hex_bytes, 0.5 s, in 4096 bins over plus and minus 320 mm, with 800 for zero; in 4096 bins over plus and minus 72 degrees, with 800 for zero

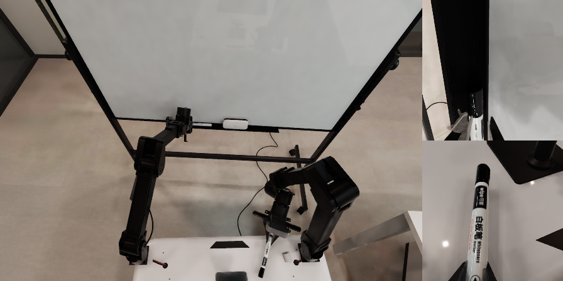R 193 886 168, -31 55 -78, -93 0 38, 14. L -142 935 758, 4 72 70, 6 -70 71, 18. Camera 919, -2 82 57, 100 2 0

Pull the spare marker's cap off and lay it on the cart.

7A57FD83E800800800FFF8007B587E8037FD803CA5
